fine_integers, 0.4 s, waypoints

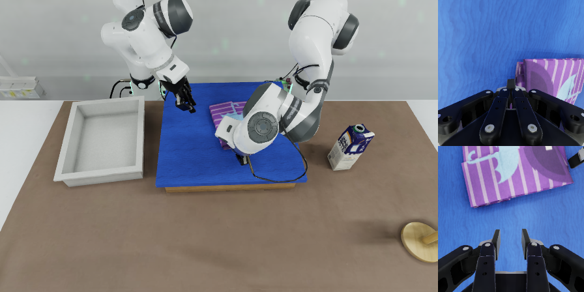R 389 -132 195, 0 38 -92, 100 0 0, 32. L 520 20 123, -45 -11 -89, -84 -29 46, 2. Camera 1051 -45 882, -58 1 -81, 0 100 1
38850,-13222,19512,-20022,-20077,-3939,3180,52031,2001,12315,22245,-16055,-4364,205

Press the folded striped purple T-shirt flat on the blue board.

38843,-13246,19532,-20032,-20069,-3932,3235,51179,1462,13135,21974,-15700,-4119,206
